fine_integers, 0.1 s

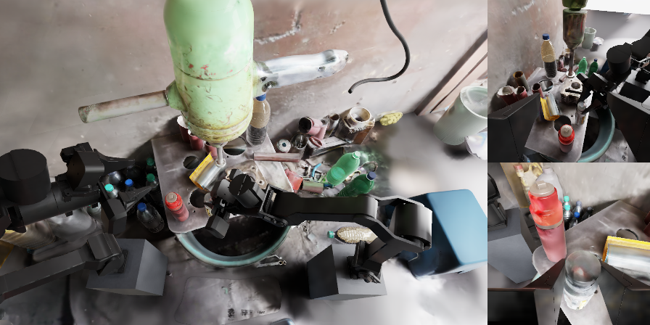R 156 88 120, 28 80 -53, 94 -34 0, 25. L 115 213 345, 55 -72 -43, -79 -61 1, 72. Camera -126 1 835, 50 -1 -87, 2 -100 2
15632,8836,11966,-19221,-13503,-10553,2534,11474,21285,34530,20803,-10096,13121,7224

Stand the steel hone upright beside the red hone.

15639,8832,11393,-19280,-13490,-10529,0,11470,21284,34560,20794,-10112,13126,7227
